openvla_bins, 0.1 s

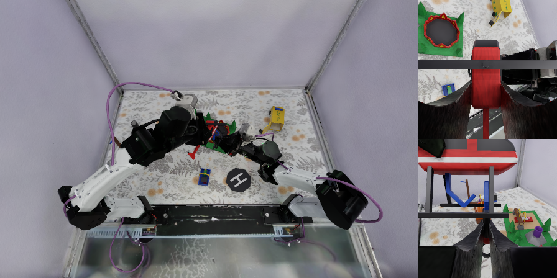R 30 0 803, -89 -46 1, 40 -78 48, 9. L -11 -23 715, 55 -35 76, 83 9 -56, 34. Camera 965, -2 -51 -86

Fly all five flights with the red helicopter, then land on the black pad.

127 130 127 128 128 128 0 128 128 128 128 128 128 0
